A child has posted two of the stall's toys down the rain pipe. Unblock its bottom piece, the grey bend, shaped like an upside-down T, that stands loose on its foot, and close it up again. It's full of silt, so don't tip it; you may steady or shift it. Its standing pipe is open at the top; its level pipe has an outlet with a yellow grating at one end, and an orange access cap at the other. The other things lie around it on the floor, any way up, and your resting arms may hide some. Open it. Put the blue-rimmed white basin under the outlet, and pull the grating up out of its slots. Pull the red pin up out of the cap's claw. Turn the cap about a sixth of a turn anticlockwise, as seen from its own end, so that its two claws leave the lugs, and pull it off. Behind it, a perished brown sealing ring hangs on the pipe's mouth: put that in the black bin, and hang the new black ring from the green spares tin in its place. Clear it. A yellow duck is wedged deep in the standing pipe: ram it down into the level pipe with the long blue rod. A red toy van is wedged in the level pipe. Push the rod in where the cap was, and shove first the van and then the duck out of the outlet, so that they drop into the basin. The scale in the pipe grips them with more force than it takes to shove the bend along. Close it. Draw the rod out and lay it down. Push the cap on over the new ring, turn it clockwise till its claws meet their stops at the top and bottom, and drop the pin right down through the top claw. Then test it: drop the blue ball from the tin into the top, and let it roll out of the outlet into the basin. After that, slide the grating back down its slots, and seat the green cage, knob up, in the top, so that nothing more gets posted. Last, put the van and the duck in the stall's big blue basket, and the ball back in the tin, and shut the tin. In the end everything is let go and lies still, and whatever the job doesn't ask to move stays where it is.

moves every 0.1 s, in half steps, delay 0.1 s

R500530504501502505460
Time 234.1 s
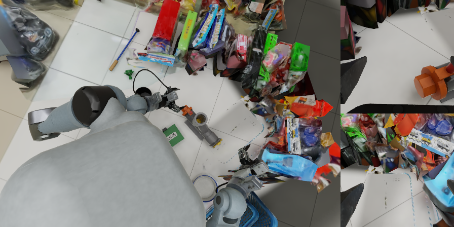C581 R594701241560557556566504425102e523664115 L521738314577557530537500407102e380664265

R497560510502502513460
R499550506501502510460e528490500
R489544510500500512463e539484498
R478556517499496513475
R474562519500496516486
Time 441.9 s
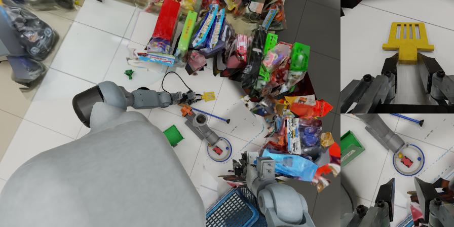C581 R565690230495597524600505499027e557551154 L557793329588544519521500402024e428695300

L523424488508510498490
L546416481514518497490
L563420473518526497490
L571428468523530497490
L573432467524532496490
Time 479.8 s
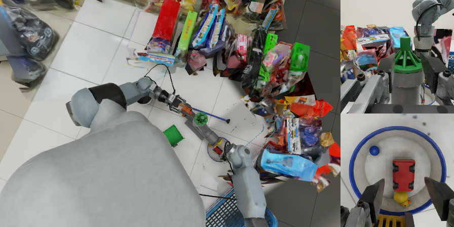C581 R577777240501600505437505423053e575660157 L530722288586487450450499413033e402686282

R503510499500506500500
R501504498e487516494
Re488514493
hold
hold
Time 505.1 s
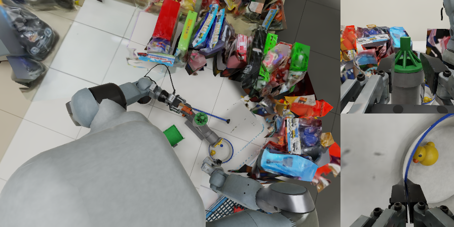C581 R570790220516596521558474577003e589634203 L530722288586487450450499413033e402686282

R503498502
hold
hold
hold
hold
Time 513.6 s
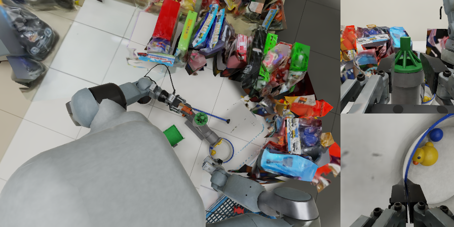C581 R570789220514597519561476576003e590633199 L530722288586487450450499413033e402686282

R498492508499504506499
R500496504
hold
hold
hold
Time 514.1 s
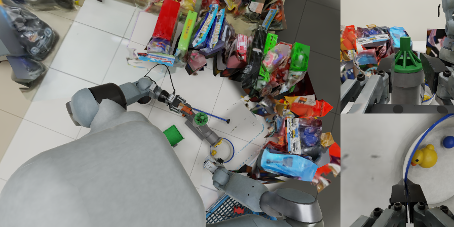C581 R570788221512598518564479574003e591632199 L530722288586487450450499413033e402686282

hold
R499500502501500498499
R497504501502500497499
R497504498
R495502497
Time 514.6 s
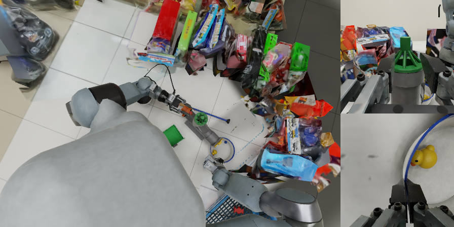C581 R570789221513597519564477574003e590632199 L530722288586487450450499413033e402686282

hold
hold
hold
hold
hold
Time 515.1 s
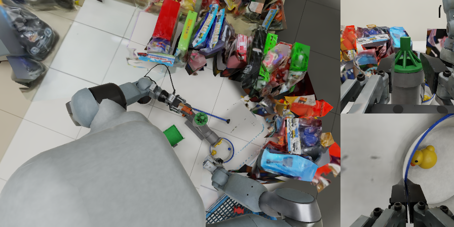C581 R570789221513597519564477574003e590632199 L530722288586487450450499413033e402686282

hold
hold
hold
hold
hold
hold
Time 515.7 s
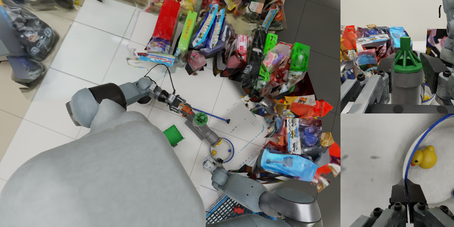C581 R570789221513597519564477574003e590632199 L530722288586487450450499413033e402686282

hold
hold
hold
hold
hold
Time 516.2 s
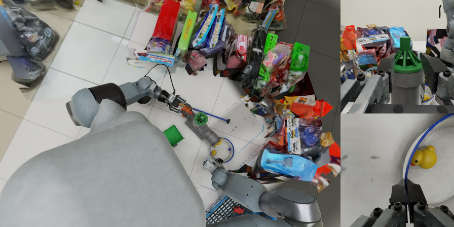C581 R570789221513597519564477574003e590632199 L530722288586487450450499413033e402686282

hold
hold
hold
hold
hold
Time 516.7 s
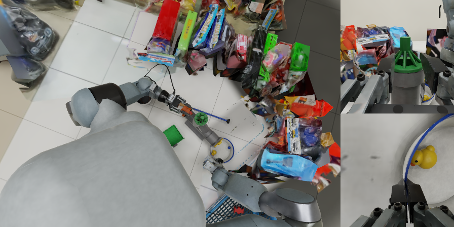C581 R570789221513597519564477574003e590632199 L530722288586487450450499413033e402686282

hold
hold
hold
hold
hold
R500500500500500500540
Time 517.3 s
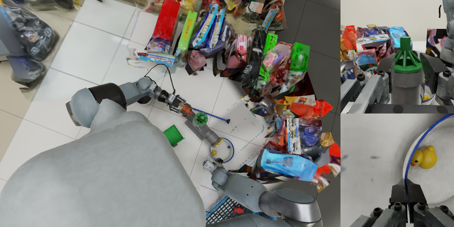C581 R570789221513597519564477574003e590632199 L530722288586487450450499413033e402686282

R500500500500500500540
R500500500500500500532
R500502500500500500513
R500502500
R498500499
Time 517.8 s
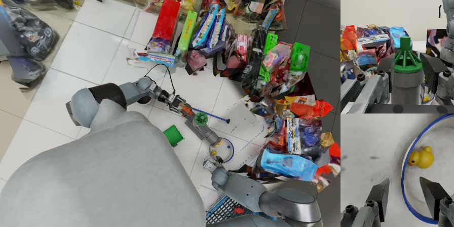C581 R570789221513597519564477574041e591632198 L530722288586487450450499413033e402686282

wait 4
R497476493
R494452487
R486430492498496503500
R476422497495490504500
R468416514492480509500
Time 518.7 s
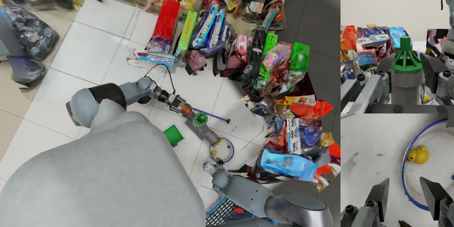C581 R568779219512598518563479575041e592623198 L530722288586487450450499413033e402686282

R459416522486472515500
R492410516486470515500e490386520
R523410500485472517500e486382496
R559438498488480512500
R579466508494480506500
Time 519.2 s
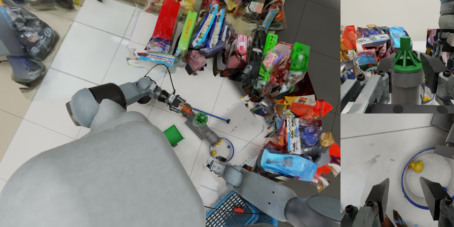C581 R564758221493600507545497589041e590600202 L530722288586487450450499413033e402686282

R580482506493482503500
R560514520494484510500e502516504
R541542536493484519500e511558509
R529540534496490514500
R527542528499486513500
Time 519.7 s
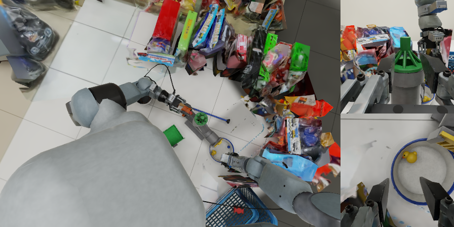C581 R577759225481598499530507595041e590599204 L530722288586487450450499413033e402686282

R521552520501478522500
R519562519503478518500e507592497
R514558515504482512500e504584489
R501548517504486512500
R503530511503490507500
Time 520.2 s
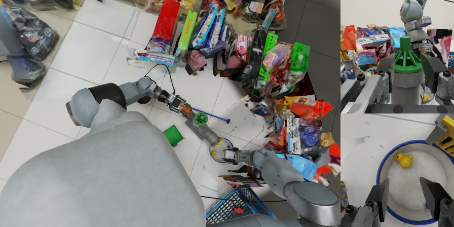C581 R580772230466594496512509599041e591616205 L530722288586487450450499413033e402686282

R502522508503492502500
R496520507502492504500e500534484
R491522506501494503500e501536479
R494518510502498504500
R495514509502496504500
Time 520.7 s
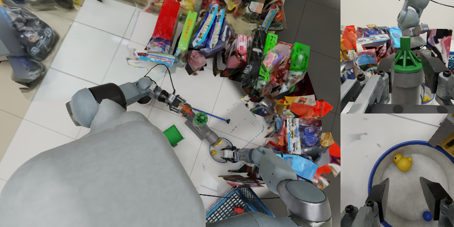C581 R579778232463593495504507600041e591625204 L530722288586487450450499413033e402686282

R500514504
R496514507502496501500e497524489
R496514507501494503500e498526485
R497508505
R500502504
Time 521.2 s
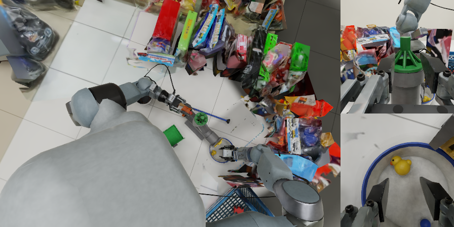C581 R578781233461592494500506600041e590631203 L530722288586487450450499413033e402686282

hold
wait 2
R496510500500490500500
R488522497500480500500
R479532499502480501500
R481532496500484500500e490536501
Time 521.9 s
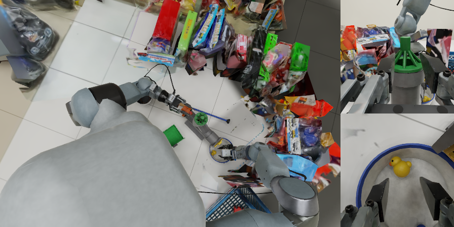C581 R577784234462592492492506599041e589633205 L530722288586487450450499413033e402686282

R487528494500486500500e492534493
R488516504502492501500
R493514503
R493514503
R493516500
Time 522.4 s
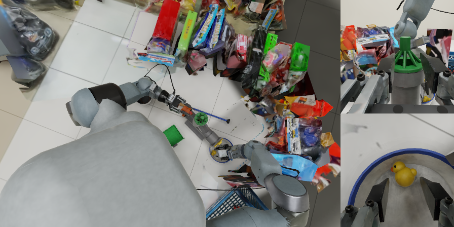C581 R574789233463592488483506598041e587639205 L530722288586487450450499413033e402686282

R493514500e496522484
R495514501e497524482
R493514503
R496510502
R500506500
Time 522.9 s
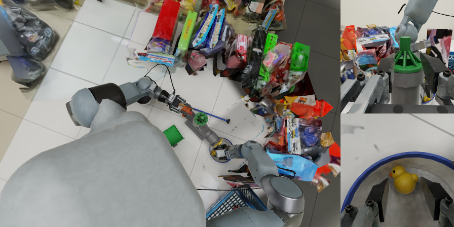C581 R573793233462592488483506598042e586643203 L530722288586487450450499413033e402686282

hold
hold
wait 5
R499500502500500500460
R499500502500500500460
R500500500500500500471
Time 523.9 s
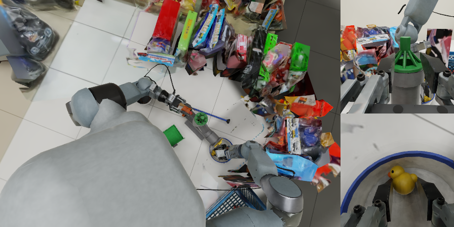C581 R573793233463592488483505598031e586643203 L530722288586487450450499413033e402686282

R500500500500500500471
R500500500500500500471
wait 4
R509478501
R517456503
R526436507500502500490
R530426509503504499490
R529406510510512499490e526428434
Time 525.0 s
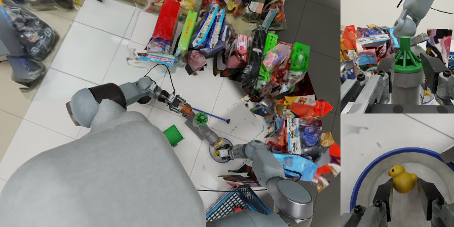C581 R576784234463592489484505599030e589636200 L530722288586487450450499413033e402686282

R527390514516518500490e525418408
R525382517518518501490
R523380521518518501490
R522380518519520500490
R521380512517520499490e488434392
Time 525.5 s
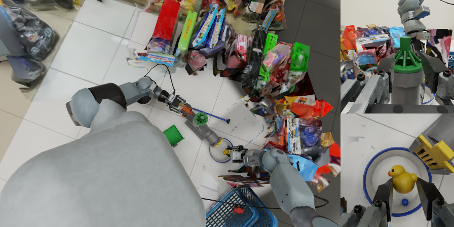C581 R583758236463592507500492600030e593617180 L530722288586487450450499413033e402686282

R511380504517520499490e476442381
R505378503520520498490
R503380488520522498490
R503382476518524497490
R510396452515526495490
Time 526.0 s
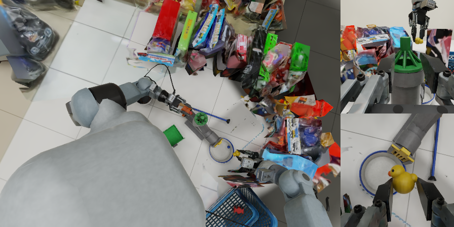C581 R587729234468591528519477595030e584604149 L530722288586487450450499413033e402686282

R516402439513528494490e398514347
R525412428510526492490e382542354
R531416430509522489490
R527436439507516485490
R520456444503510483490
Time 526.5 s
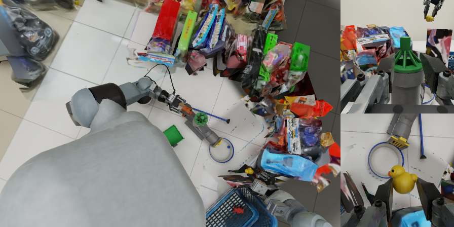C581 R592708215483590540538468587030e558609116 L530722288586487450450499413033e402686282

R512464444499506486490
R509474466501504491490
R507490465497502489490
R506506443490502485490
R504508435489504484490
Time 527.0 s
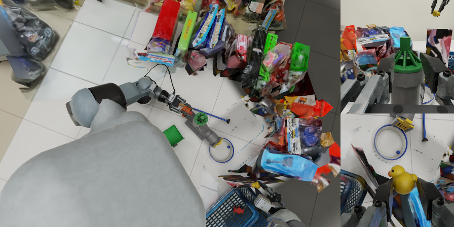C581 R596703201496593538538467586030e540623105 L530722288586487450450499413033e402686282

R500502461493502489490e457514486
R497514463492500490490e468498490
R500528446486500489490
R496534437485500491490
R496522460490500494490
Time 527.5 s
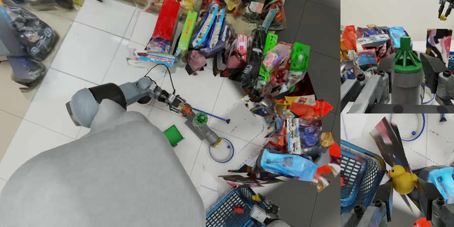C581 R597707186508596527536472589030e529628102 L530722288586487450450499413033e402686282

R495526462489500496490
R498534450487498494490
R493542442484498495490e478484494
R493528461489500498490e489480496
R492528460491498499490
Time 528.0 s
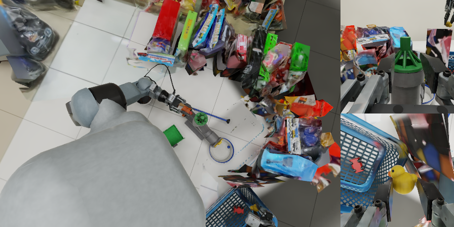C581 R597714174513598516534480592030e523628100 L530722288586487450450499413033e402686282

R495536450488496497490
R491546438487498499490
R489532461490498501490
R487532459492498502490e495480497
R486538450492496502490e496474495
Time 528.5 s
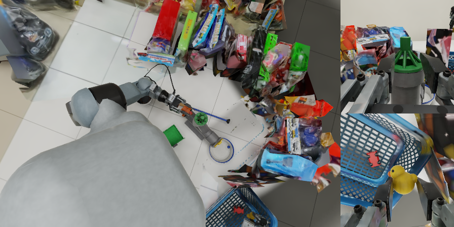C581 R597722163515599507532488594030e520627099 L530722288586487450450499413033e402686282

R482546438488496504490
R488532458492496505490
R484532460494496506490
R484538449491494504490
R478546440490494505490e505476499
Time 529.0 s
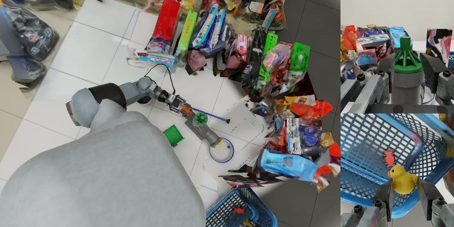C581 R595730151513599500527496596030e519623099 L530722288586487450450499413033e402686282

R483532459495498504490e510474499
R480530455496498507490
R477534449497494510490
R472542439496494511490
R481530458496498507490e518476501
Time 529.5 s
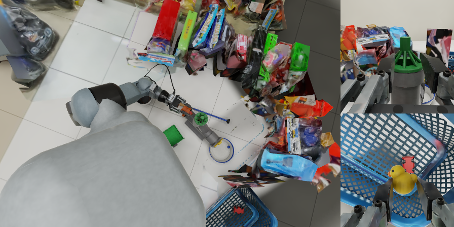C581 R590739139508600497523502597030e520618099 L530722288586487450450499413033e402686282

R480538467499498506490e534470506
R480552467499496509490
R473564451497498510490
R482540468497498505490
R489544484e550490514
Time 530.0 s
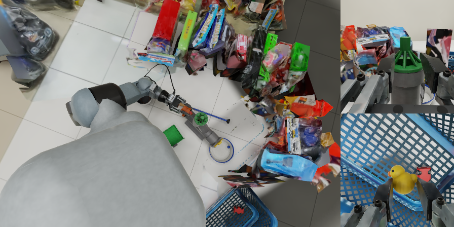C581 R587750132503600496520503598030e527615100 L530722288586487450450499413033e402686282

R498562499e578490526
R490576494
R485552486
R488550488
R495564492
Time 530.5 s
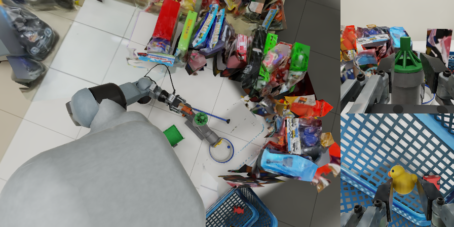C581 R586764131502600496520504598030e544614107 L530722288586487450450499413033e402686282

R494574491
R490550485
R490544485
R494546491
R494544491
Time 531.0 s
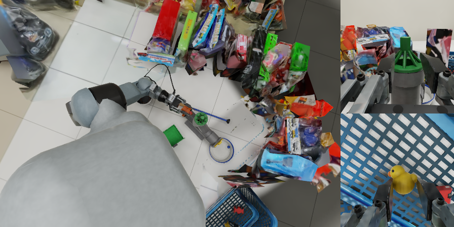C581 R586778131502600496520503598030e561618117 L530722288586487450450499413033e402686282

R493536489
R495526490e511522513
R497520493e505518508
R498518496
R500516500
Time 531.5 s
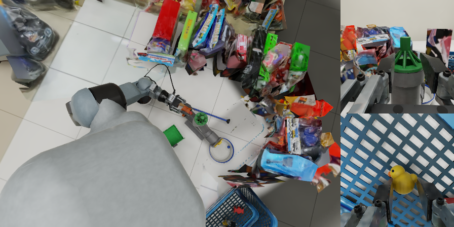C581 R585786130501600495520504598030e567623123 L530722288586487450450499413033e402686282

R501516498
R501516498
R499514497
R499510497
R499504497
